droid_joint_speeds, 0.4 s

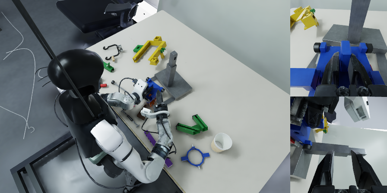R joints -20 -50 19 -5 -51 -32 -16, 301 -64 130, 57 82 7, -15 2 99, 26. L joints -25 7 -41 -12 -26 26 63, 330 22 65, 96 12 -27, 12 -99 -1, 12. Camera -35 -357 824, 34 40 -85, 76 -65 0

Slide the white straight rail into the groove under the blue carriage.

[0.00, 0.00, 0.00, 0.00, 0.00, 0.00, 0.00, 0.68, 0.03, 0.01, -0.01, 0.09, 0.03, -0.11, -0.05, 1.00]
